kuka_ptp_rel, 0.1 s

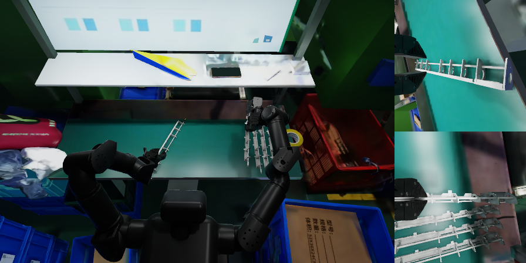R joints -101 -38 92 -41 -129 70 -37, 643 -354 122, 33 -1 -94, -12 -99 -3, 5. L joints -158 18 -170 -141 -34 20 -25, 470 160 112, 69 -17 -70, 34 93 11, 26. Camera -148 -44 1255, 56 0 -83, 3 -100 2

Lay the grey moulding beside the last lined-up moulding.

R: PTP_REL {A1 1.20, A2 -0.22, A3 1.50, A4 -1.10, A5 5.06, A6 -1.91, A7 5.77}
R: GRIP(0.0)
L: PTP_REL {A1 1.62, A2 -1.77, A3 0.24, A4 1.67, A5 -0.57, A6 -1.49, A7 -1.52}
L: GRIP(25.6)
